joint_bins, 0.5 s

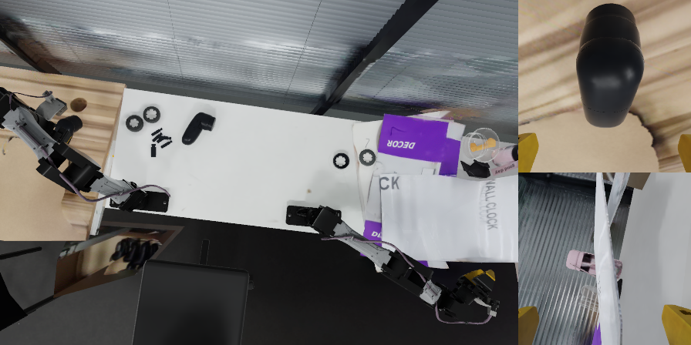R joints -118 166 122 57 -79 89, -134 -914 87, 78 -62 6, -11 -23 -97, 81. L joints 55 107 91 -75 0 80, 195 593 123, -1 -1 -100, -41 -91 2, 92. Camera 6 -6 1390, 10 -7 -99, 10 -99 8

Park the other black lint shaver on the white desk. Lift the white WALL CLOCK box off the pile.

138 177 184 197 148 199 189 127 132 102 158 128 133 250
